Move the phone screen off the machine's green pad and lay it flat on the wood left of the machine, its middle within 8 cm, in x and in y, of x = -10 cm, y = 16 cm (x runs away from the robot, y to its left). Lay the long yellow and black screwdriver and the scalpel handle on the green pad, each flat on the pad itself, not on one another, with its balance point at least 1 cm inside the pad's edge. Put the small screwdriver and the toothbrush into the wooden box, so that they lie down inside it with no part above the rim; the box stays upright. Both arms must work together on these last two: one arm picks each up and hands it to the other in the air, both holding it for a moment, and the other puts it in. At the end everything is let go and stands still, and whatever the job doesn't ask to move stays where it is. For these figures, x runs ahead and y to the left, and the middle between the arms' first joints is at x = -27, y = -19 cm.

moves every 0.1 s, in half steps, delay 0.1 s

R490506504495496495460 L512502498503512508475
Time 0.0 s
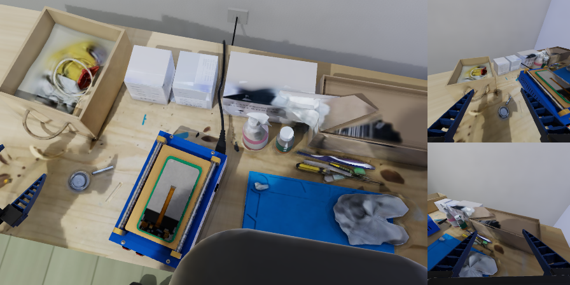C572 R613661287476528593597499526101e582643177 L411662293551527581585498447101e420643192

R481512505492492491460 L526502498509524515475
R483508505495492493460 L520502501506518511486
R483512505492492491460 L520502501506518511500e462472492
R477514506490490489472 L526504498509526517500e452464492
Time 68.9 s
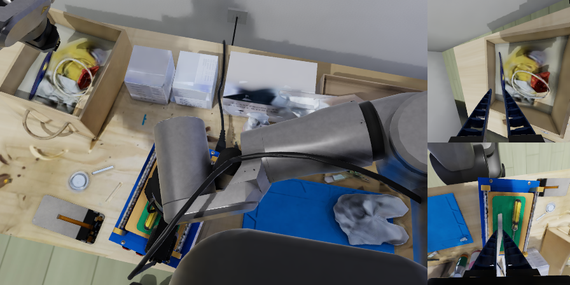C572 R483678278488599502405488529011e553586278 L400669362468589531588541474025e410583283

R489516498
R491514497500498500500
R493514497
R495510497500496500500
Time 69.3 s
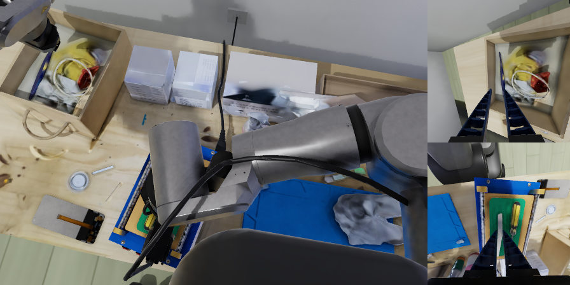C572 R481680278488599502405488528011e551588278 L400669362468589531588541474025e410583283

R497510496
R498512498
R498514498
R500510498500500500507
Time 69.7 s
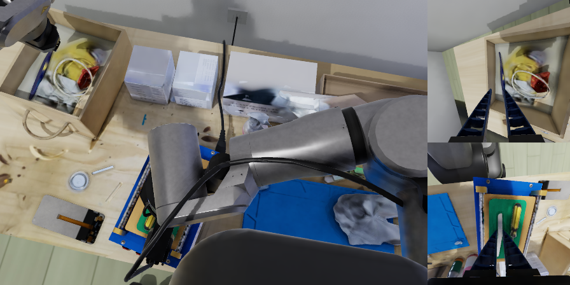C572 R481682278488599502405488527011e551589277 L400669362468589531588541474025e410583283

R500506498500500500507
R500502498500500500505
hold
hold
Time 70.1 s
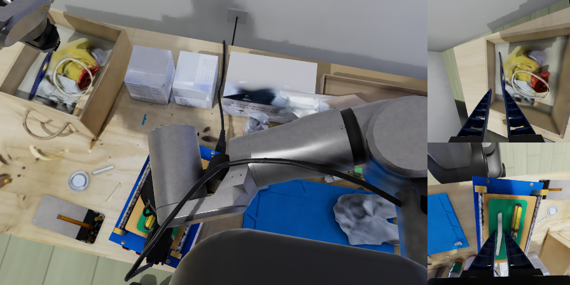C572 R481682278488599502405488528017e550589277 L400669362468589531588541474025e410583283

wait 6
R500488500
R500476500
R511446504500504500500
R524424508500510500500
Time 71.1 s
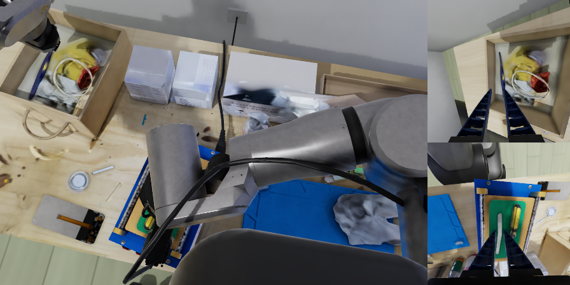C572 R483676277489599501405489530017e554586277 L400669362468589531588541474025e410583283

R545450517500520502500
R562488518500528502500
R555504513500522500500
R555508511500522500500
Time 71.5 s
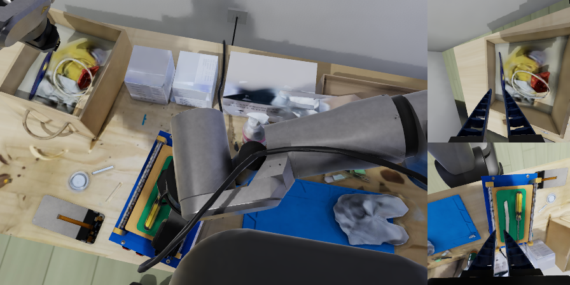C572 R492672280488599503410488543017e562582277 L400669362468589531588541474025e410583283

R563510514500528500500
R561510512500524498500
R559508510500522500500
R565510513500526500500
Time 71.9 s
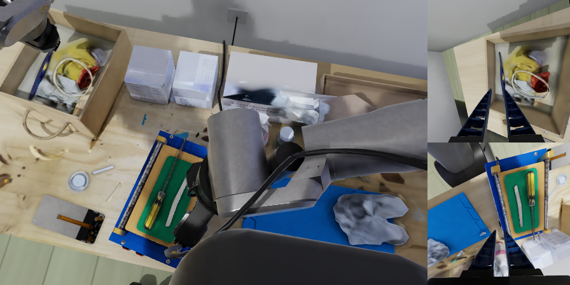C572 R505674282489599505421488560017e574582275 L400669362468589531588541474025e410583283

R561510512498524500500
R559510510498524500500
R567510513500528500500e551490477
R559510512500524500500e543488481
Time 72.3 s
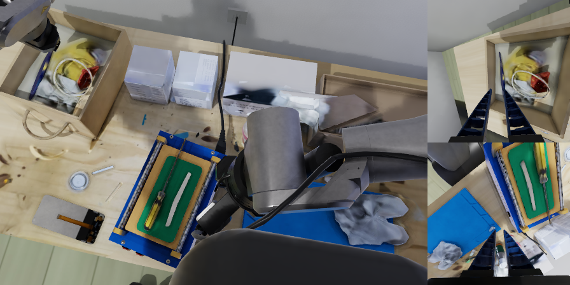C572 R516676284489599506432488573017e583582271 L400669362468589531588541474025e410583283

R561508514500524500500
R565508515500528500500
R561510510500524498500
R559510510500524500500
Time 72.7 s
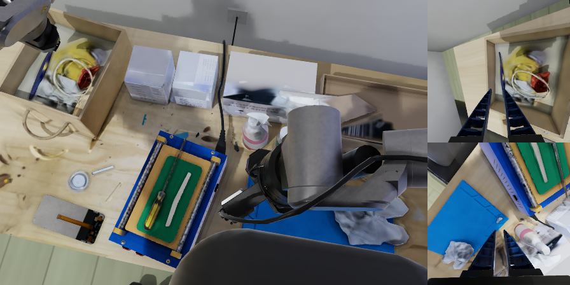C572 R528678287491599508446488583017e592581266 L400669362468589531588541474025e410583283

R565510513500528500500
R561508512500524500500
R559508510498524500500
R567510513498528500500
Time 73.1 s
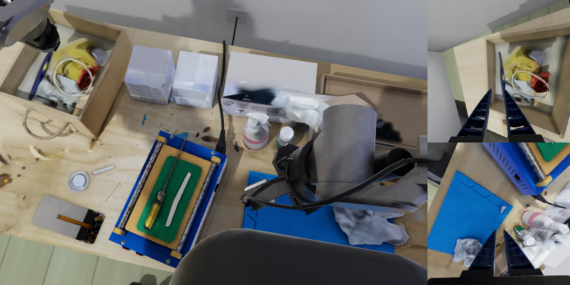C572 R540680289492599509461488591017e599581261 L400669362468589531588541474025e410583283

R561510512500526500500
R561510512500526500500
R567512513500528500500
R563510512500526498500
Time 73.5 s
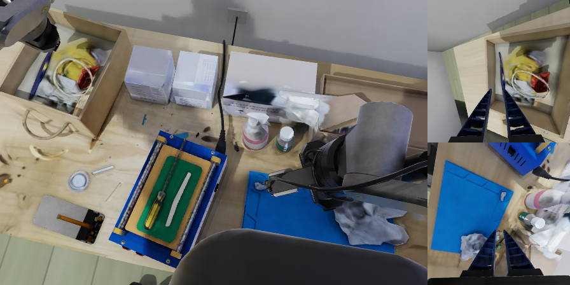C572 R554682292494599511482489598017e606581255 L400669362468589531588541474025e410583283

R561512512500526498500
R566514517500530500500
R559512512498524500500
R553520513498526500500
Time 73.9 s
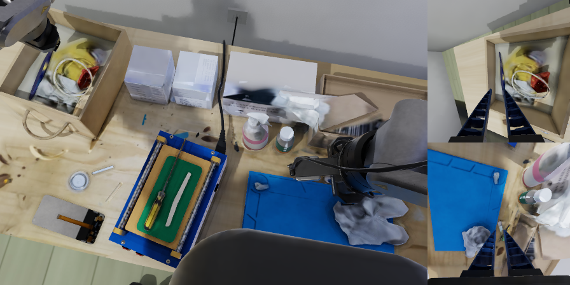C572 R565685295496599511499489599017e609582251 L400669362468589531588541474025e410583283

R558530521500532500500
R547526514500524500500
R539532516500522500500e505526495
R536538520500526500500e500532502
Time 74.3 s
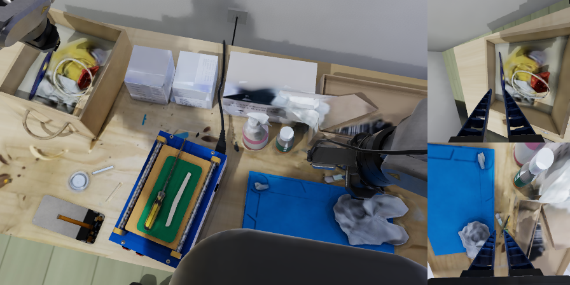C572 R574691298498599511518489598017e611585249 L400669362468589531588541474025e410583283

R533538517498524500500
R523532514500518500500
R514526514500516500500
R512524510500512500500
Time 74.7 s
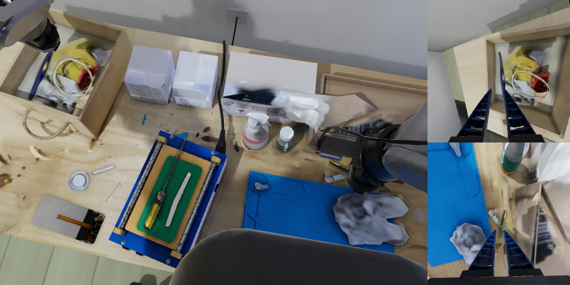C572 R578697301499599511530489595017e610589250 L400669362468589531588541474025e410583283

R510520509500510500500
R509516507500508498500
R507512507500506498500
R507510505500504500500
